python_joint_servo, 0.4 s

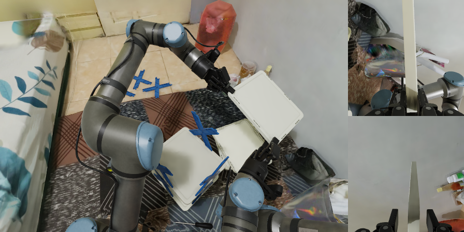R joints -10 -57 -134 -172 19 -68, 389 -310 352, 86 -51 0, 16 27 -95, 39. L joints -98 -127 -41 -151 30 53, 550 -149 421, -48 -82 -31, -15 -27 95, 15. Camera 28 -15 943, 57 10 -81, 17 -99 0
right.servo_j([-0.180, -1.000, -2.346, -3.004, 0.338, -1.195])
right.gripper.move(0.039)
left.servo_j([-1.713, -2.222, -0.717, -2.640, 0.522, 0.925])
left.gripper.move(0.015)

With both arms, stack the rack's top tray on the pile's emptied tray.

right.servo_j([0.157, -0.946, -2.329, -3.006, 0.712, -1.221])
right.gripper.move(0.053)
left.servo_j([-1.713, -2.206, -0.805, -2.569, 0.521, 0.925])
left.gripper.move(0.000)
